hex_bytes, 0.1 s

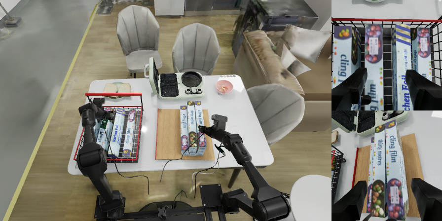R 214 819 447, -26 70 66, 94 34 1, 68. L -366 863 553, 4 91 41, 100 -2 -7, 59. Camera 1055, -1 82 57, 100 1 0

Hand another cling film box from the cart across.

8008008008008008002FF8008008008008008004E4
